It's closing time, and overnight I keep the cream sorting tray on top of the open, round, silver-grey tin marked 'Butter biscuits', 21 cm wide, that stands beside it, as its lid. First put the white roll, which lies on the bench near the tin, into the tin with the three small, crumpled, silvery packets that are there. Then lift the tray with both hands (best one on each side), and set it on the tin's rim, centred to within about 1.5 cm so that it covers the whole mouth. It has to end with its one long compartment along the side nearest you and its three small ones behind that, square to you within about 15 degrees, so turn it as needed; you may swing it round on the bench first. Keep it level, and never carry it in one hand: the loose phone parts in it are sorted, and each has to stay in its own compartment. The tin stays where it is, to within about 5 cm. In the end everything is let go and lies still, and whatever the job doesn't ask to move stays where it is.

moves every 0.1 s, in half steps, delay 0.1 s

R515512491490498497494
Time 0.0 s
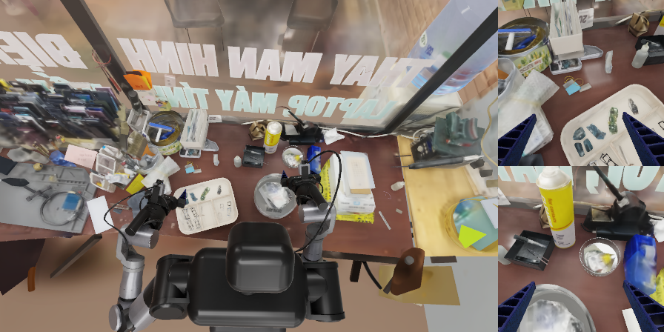C571 R555782346485560579599504516103e567776243 L423781325521556580597498476104e405756207

R533524482480496495494
R547528479475494492489e578480525
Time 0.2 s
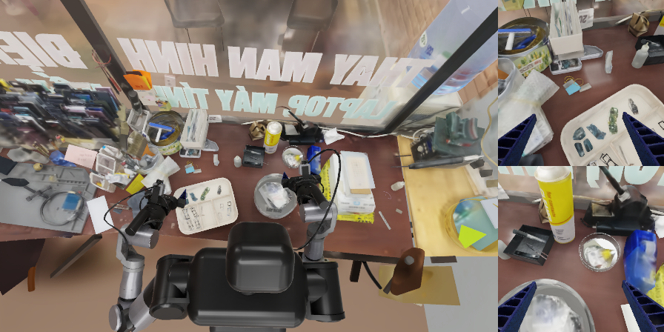C571 R558784345485565575598503517099e571775245 L423781325521556580597498476104e405756207

R551532477473494490492e592472522
R554536474471494490488
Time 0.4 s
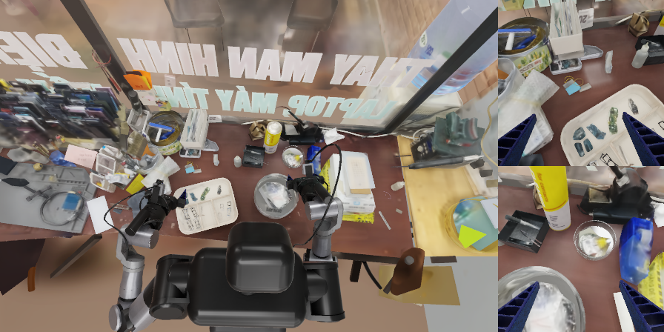C571 R563787342485572568598502519092e578773248 L423781325521556580597498476104e405756207

R550536475471494492491
R552534474473494492488e565466520
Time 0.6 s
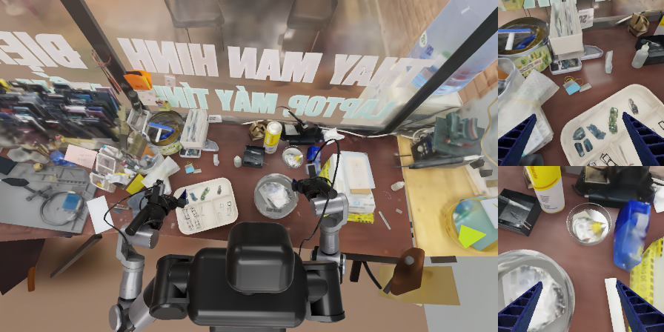C571 R569792338486581557597501522082e586769250 L423781325521556580597498476104e405756207

R550532475471494492492e571460517
R554536474471494490488
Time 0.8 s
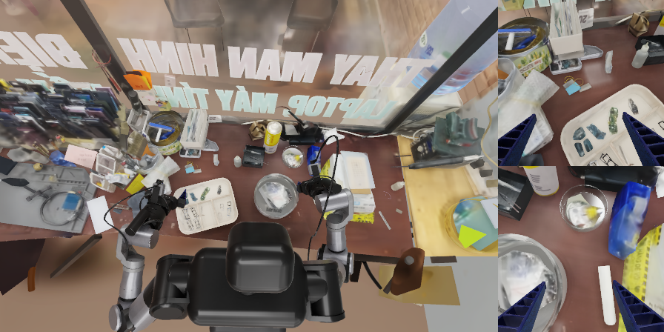C571 R575795335488587548597500525074e592766252 L423781325521556580597498476104e405756207

R550534475471494490491
R550536473469494490488e551458519
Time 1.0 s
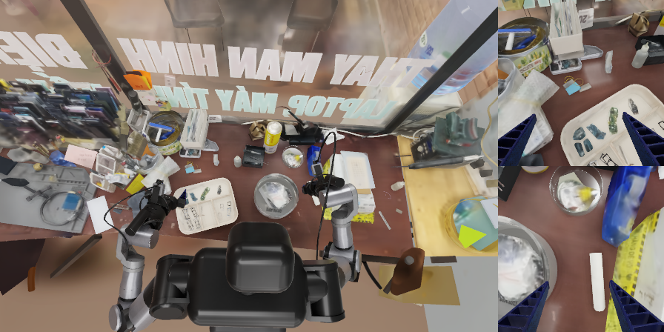C571 R579798333489591540596500526068e596763254 L423781325521556580597498476104e405756207

R544532475473494492492e555452516
R533522484484496495500
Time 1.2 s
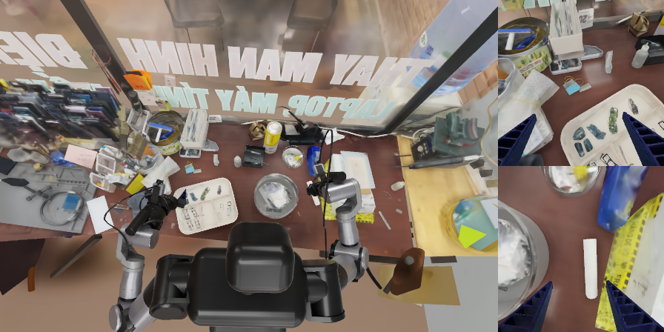C571 R584802330491595529596500529061e601758256 L423781325521556580597498476104e405756207

R515524491490498499500
R512530493492498499500
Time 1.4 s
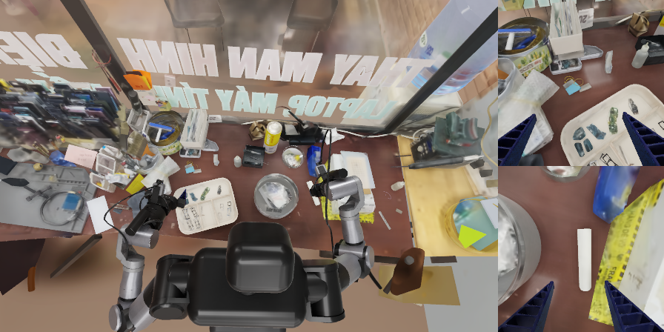C571 R585804330491596527596500530061e601758256 L423781325521556580597498476104e405756207

R512532493494498496500e530474496
R512526495496500496500e536466496
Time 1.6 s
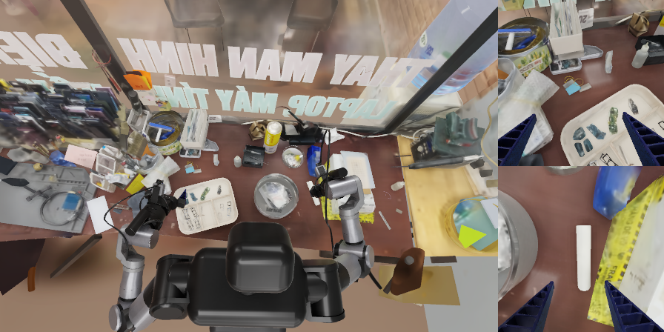C571 R586807329492596525595500530061e604756256 L423781325521556580597498476104e405756207

R510524493
R502520496
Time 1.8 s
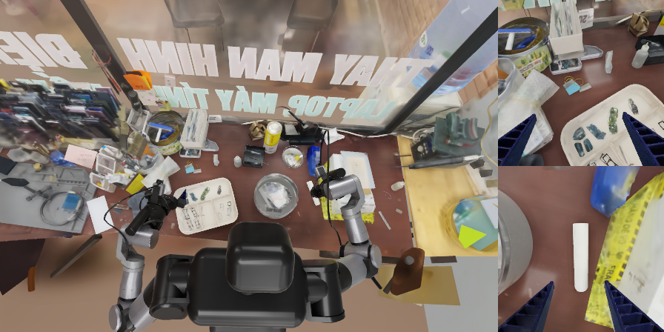C571 R587809329493597524595499530061e606754255 L423781325521556580597498476104e405756207

R502516498
R500514498e518480499
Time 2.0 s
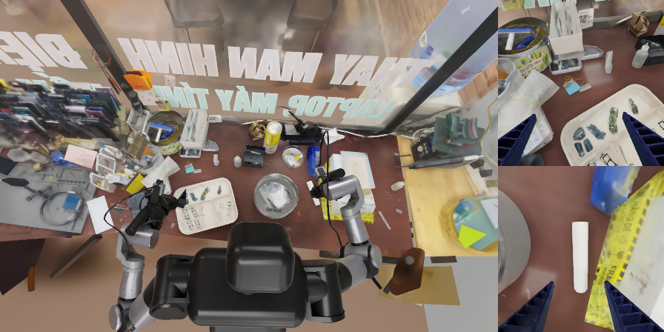C571 R587810329493597524595499530061e607753255 L423781325521556580597498476104e405756207

R498514498e522476501
R504514498
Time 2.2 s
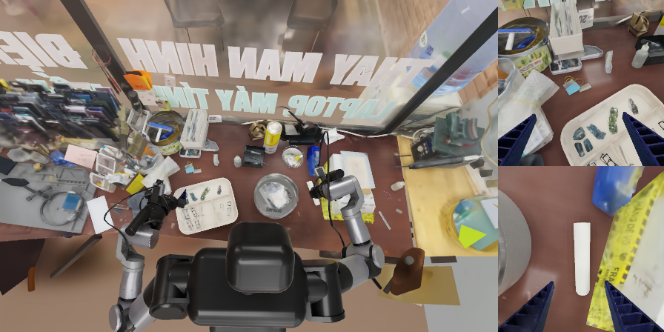C571 R587812329493597524595499530061e608751255 L423781325521556580597498476104e405756207

R500514498
R502508500
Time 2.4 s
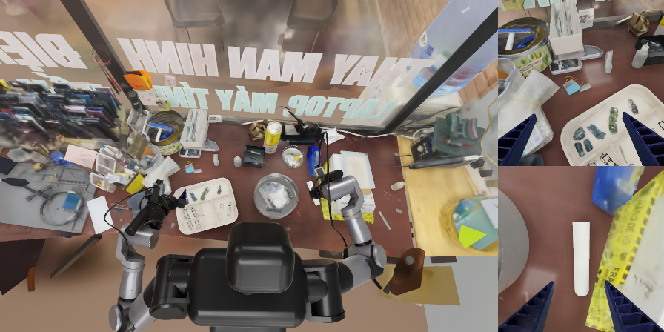C571 R587813329493597524595499530061e608751254 L423781325521556580597498476104e405756207

R500504498e506494502
Re506492502
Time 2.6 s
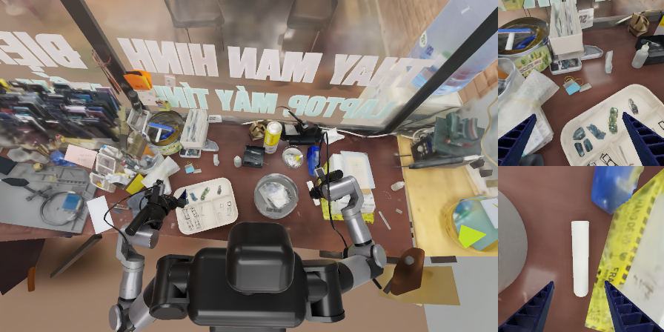C571 R587813328493597524595500530061e609751254 L423781325521556580597498476104e405756207

hold
hold
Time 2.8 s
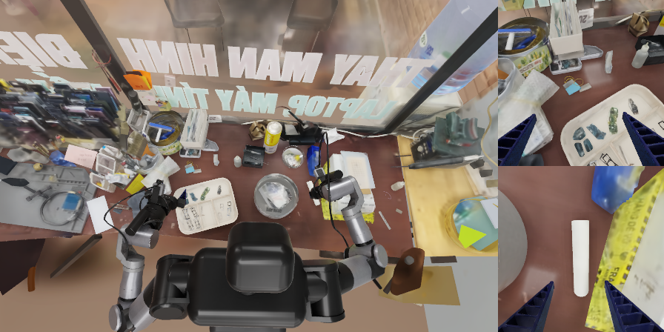C571 R587813328493597524595499530061e609750254 L423781325521556580597498476104e405756207

hold
R498516504500500500492
R498534506500500500492
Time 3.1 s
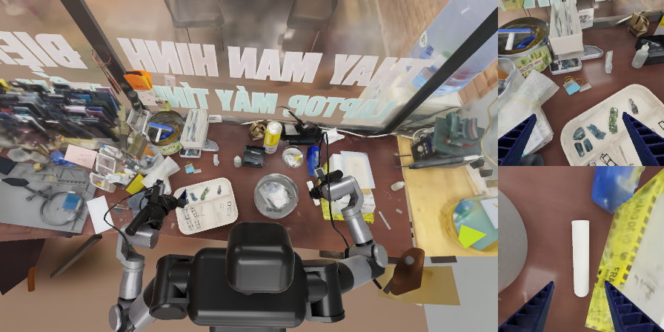C571 R587814329493597524595499530057e609751254 L423781325521556580597498476104e405756207

R496548506498500502491
R499554508498502502494
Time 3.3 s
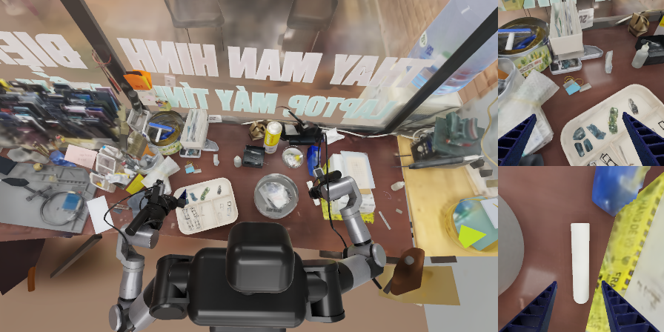C571 R587820330492597524595500530050e607753255 L423781325521556580597498476104e405756207

R499552508498502500494
R496548506
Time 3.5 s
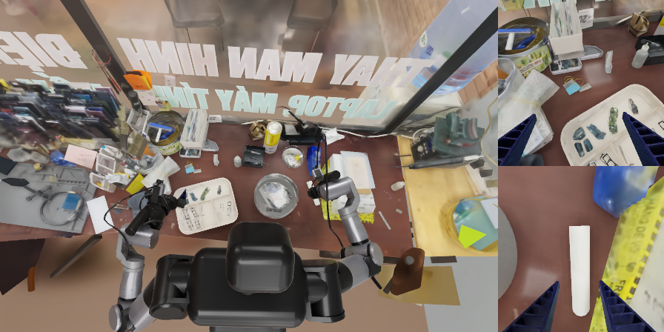C571 R587826331493597524596500530046e605754256 L423781325521556580597498476104e405756207

R496536506
R498530504
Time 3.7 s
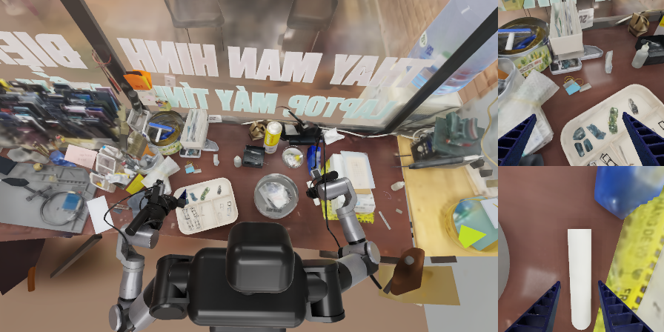C571 R586829332493597523596500530046e604755256 L423781325521556580597498476104e405756207

R500516502500500500460
R500506498500500500460
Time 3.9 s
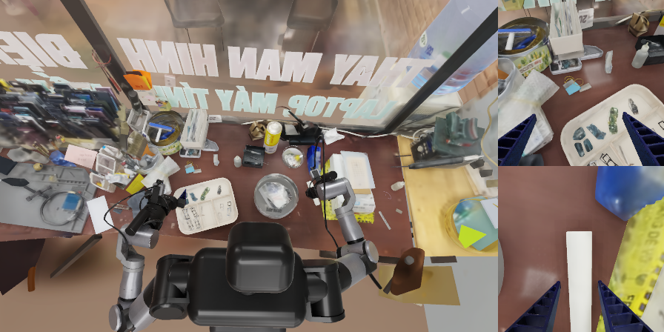C571 R586830332493597523596500530027e604755256 L423781325521556580597498476104e405756207

R500502500500500500471
R500502500500500500479
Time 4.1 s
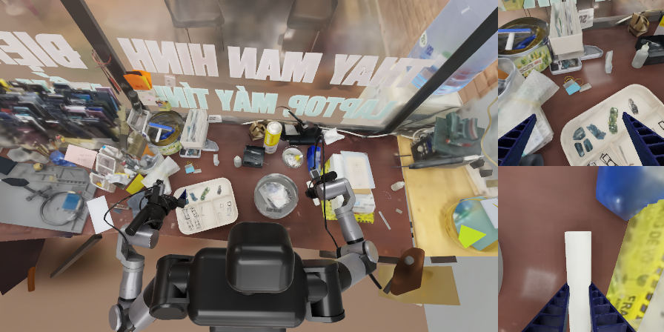C571 R586830332493597523596500530023e604756256 L423781325521556580597498476104e405756207

R500502500500500500479
R500502498500500500479
R500486498
R500472500
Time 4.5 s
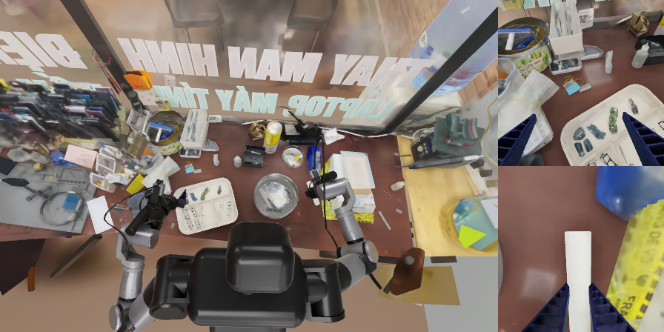C571 R586830332493597523596500530023e604755256 L423781325521556580597498476104e405756207

R502456504
R500446504
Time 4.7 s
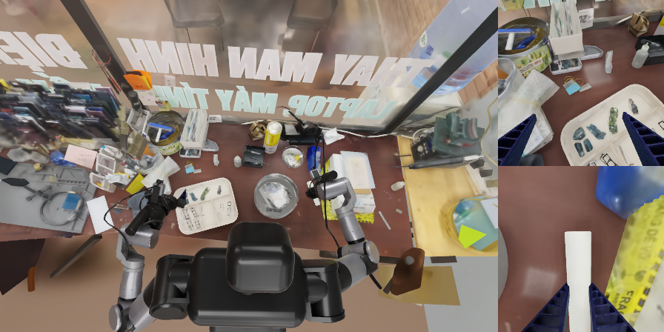C571 R586826331493597523596500529023e605754256 L423781325521556580597498476104e405756207

R500452504
R500464504
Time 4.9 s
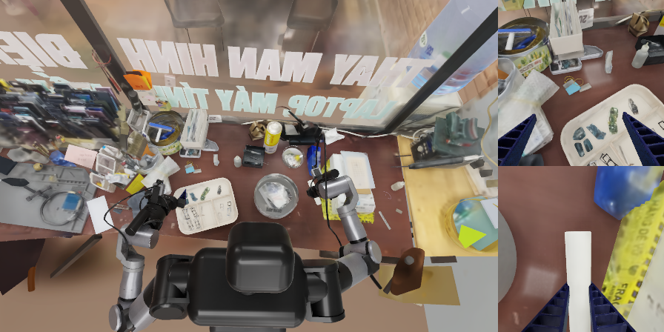C571 R586821332493597523596500529023e606753257 L423781325521556580597498476104e405756207

R500480502
R500490504
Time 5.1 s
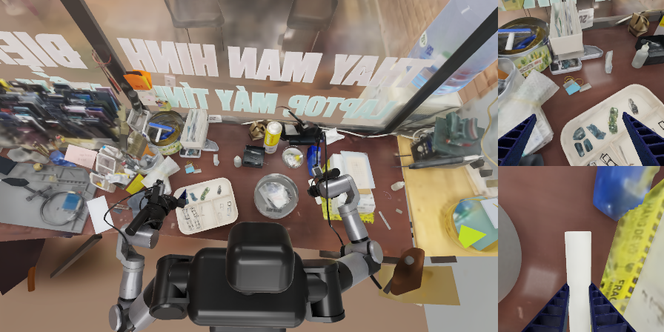C571 R586819332493597523596500530023e606752257 L423781325521556580597498476104e405756207

R500496502
hold
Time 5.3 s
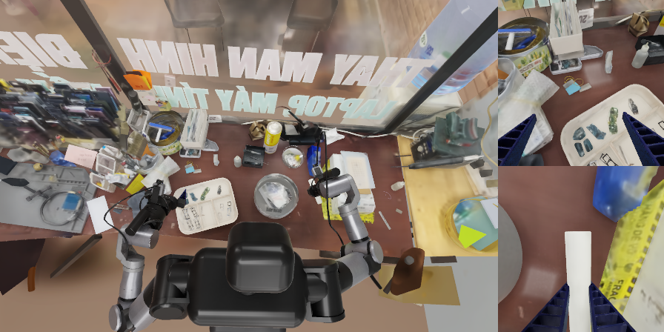C571 R586818332493597523596500529023e607752257 L423781325520558579597498477104e405756208

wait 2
R502474500 L510508495490496501500
R500450500 L518518493482492499500
R490436503502502500490 L530516494480492499500
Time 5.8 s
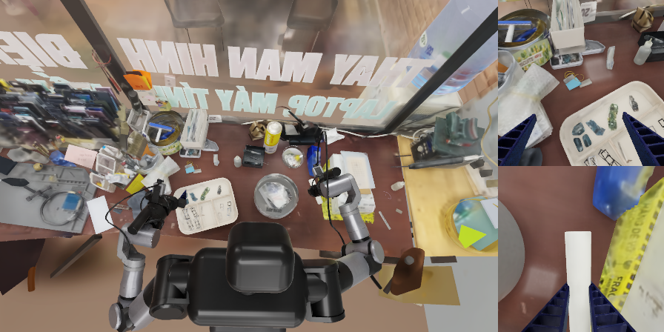C571 R586812331493597523596500529023e608750258 L424784323517564575598496481104e404757211

R476434502502504500490 L530520492476490502500
R482456501e517470515 L524508496486494501500
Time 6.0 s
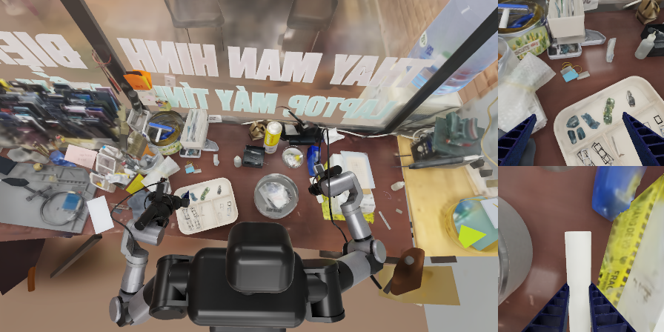C571 R584807331493597523596500527023e609748259 L426786323514569571599495485104e403758215

R466480498502504500490e511476515 L524510496486494501500
R447494491500508498490 L525522490476490500500
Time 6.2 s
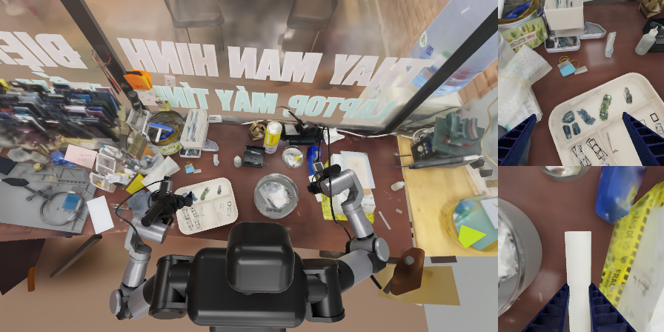C571 R582805331494597524597500525023e609747261 L428787322512573567599494489104e402759221

R429496491500508500490 L536520492474490500500
R429500491500508500490 L532522494474488502500
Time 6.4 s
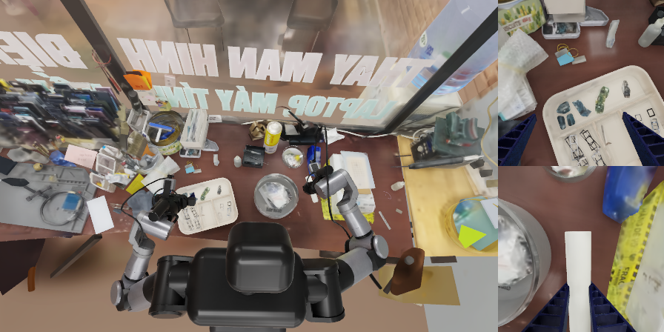C571 R573804330495597524598500520023e607748263 L432790320509581558600493495104e401760230

R429500491500508500490e488492531 L532524494474490500500
R429500491500508500490e490484535 L530524492474490500500e483482579
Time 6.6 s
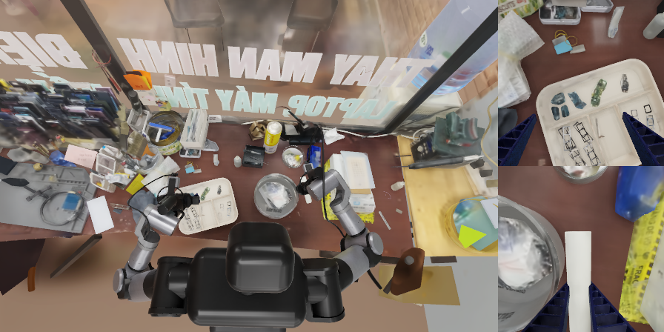C571 R565804329496597524599500515023e605747267 L435793319507587550600492501104e400760239

R435500492500508498490 L529524490474488500500e481474577
R431500491500508500490 L527524490472490502500
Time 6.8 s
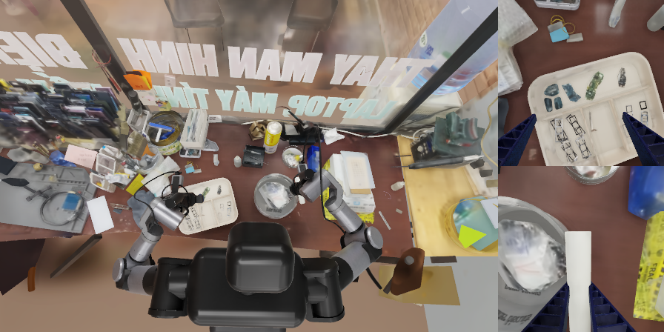C571 R561804328497597524599500512023e603748269 L437795318505590543600492505104e400759244

R429500491500508500490 L530524492472490502500
R431500491500510500490e472492538 L532524492474488500500e497472572
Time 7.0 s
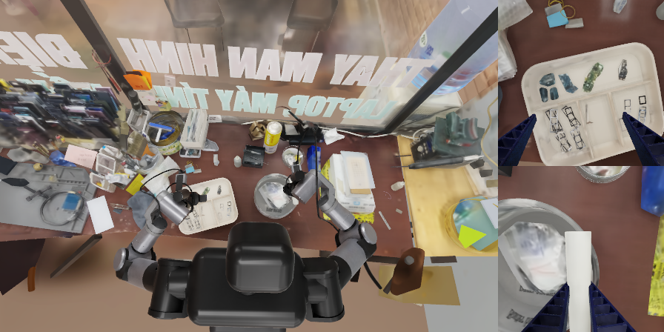C571 R554804328498597524600500508023e600749273 L440797317503594533599493510104e400757252

R431504491500508500490e477484540 L529524490474488500500e489456569
R437506492500508498490 L523524490472488502500
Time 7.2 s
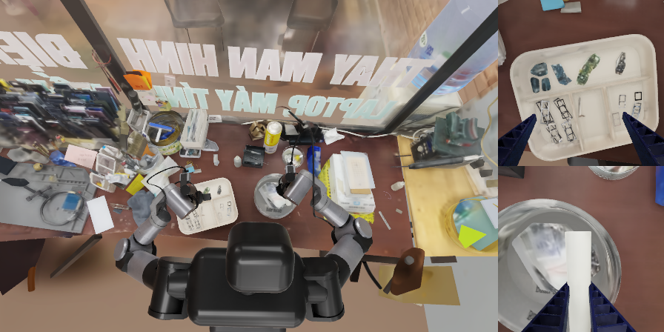C571 R547804327499597525600500504023e596749276 L444800315502597524599494516104e401754259

R443528492500508500490 L527524490472488502500
R457544493 L527524490474488502500e514474557
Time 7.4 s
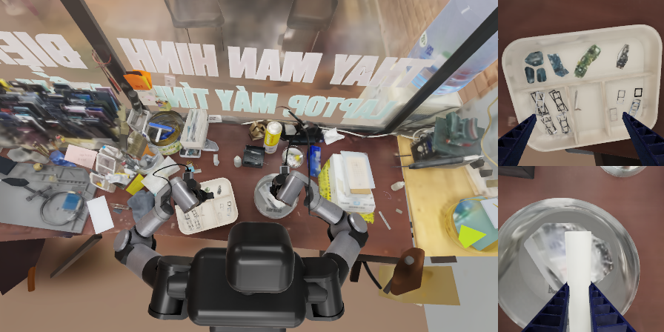C571 R540806326500597525600500501023e592750278 L447803314501599514598496521104e401751265

R479534491e499488512 L514514497484494501500
R492532495498502500490e511480511 L506516500490496501500
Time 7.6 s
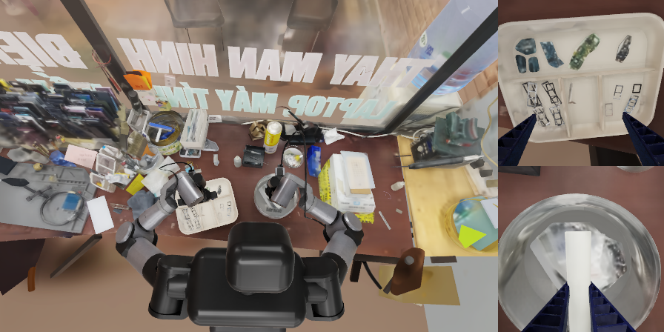C571 R537810325499597524600501500023e591750279 L449804313500600507597498524104e403750269

R504534504 L510522497490494501500e499484518
R502538498 L510522495490494501500e495476522
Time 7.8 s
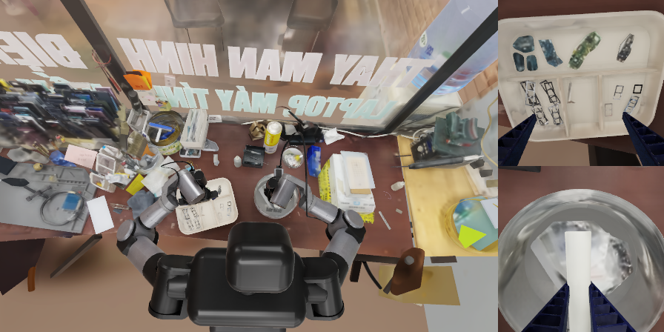C571 R537813326500597525600500500023e592749280 L450807313501600503597498526104e403748271

R500532498 L504516500492496503500
R498526496e502496502 L502516498
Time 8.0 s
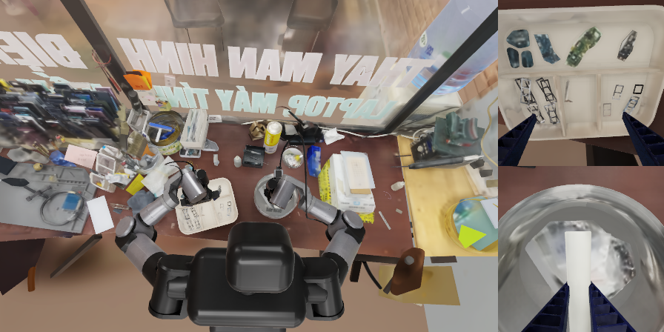C571 R537817325500597525600500500023e592749279 L451809313500600500596500528104e403747273

R498520498e504492506 L502514500e488480507
R504516500 L500512500e483470509
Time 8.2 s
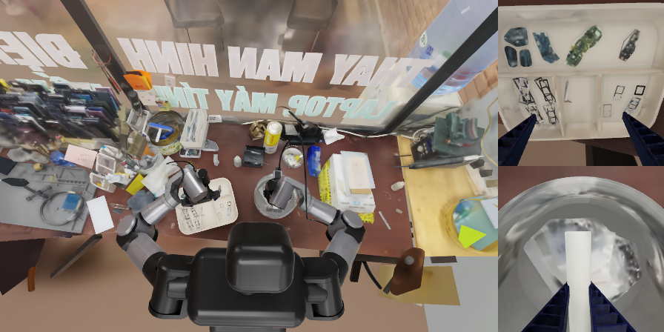C571 R537819325500597525600500500023e592749280 L451810312500600499596500528104e403746274

R502514500 L496508502
R502514500 L498508500
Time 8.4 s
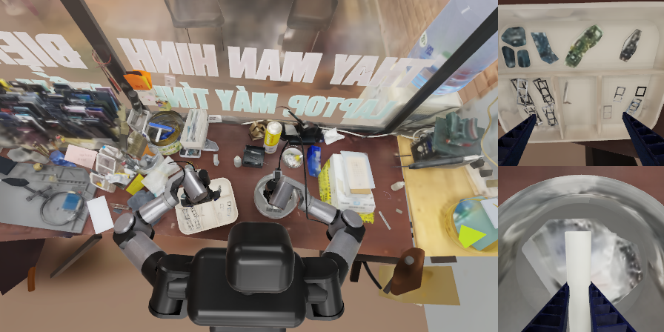C571 R537820325500597525600500500023e592749280 L451811313500600500596500528104e402744274

R500512498 L498508500
R500514496 L498510500e489474509
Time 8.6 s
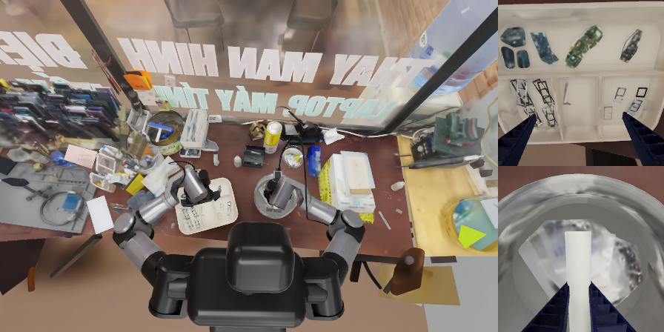C571 R537821326500597525600500499023e592749279 L451812313500600500596500528104e401743275

R500512498 L500510498e487468511
R500508498500500500525e502494504 L496502502
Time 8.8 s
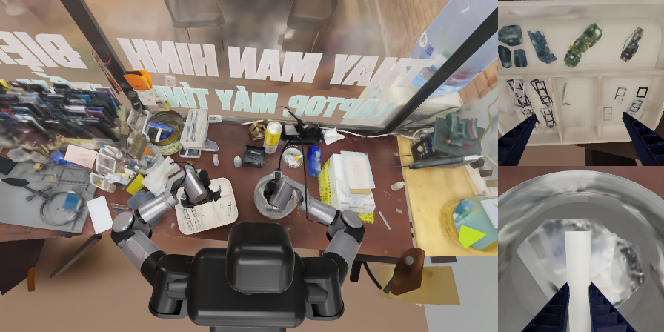C571 R537822325500597525600500499023e592749279 L451813313500600500596500528104e400741275

R498504498500500500525e502492506
R502502500500500498519
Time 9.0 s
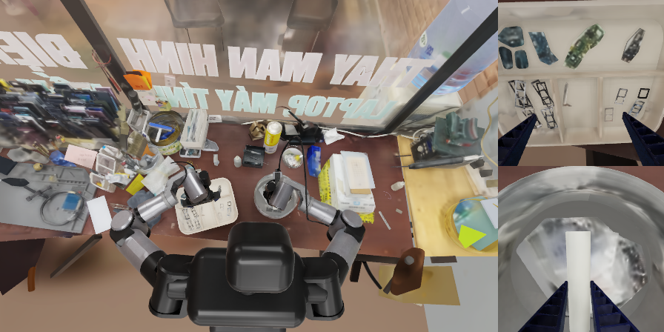C571 R537822325500597525600500499045e592749280 L451813313500600500596500527104e400740276

hold
hold
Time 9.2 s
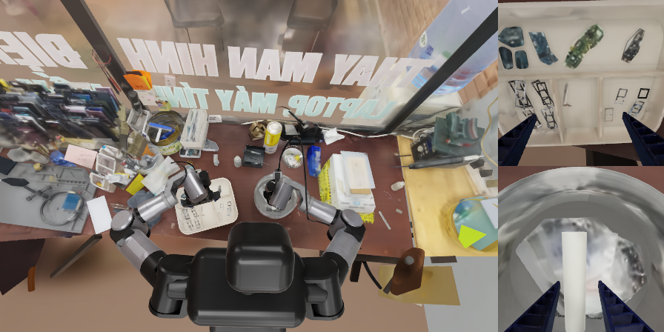C571 R537822325500597525600500499046e592749280 L451813313500600500596500528104e400740276

hold
hold
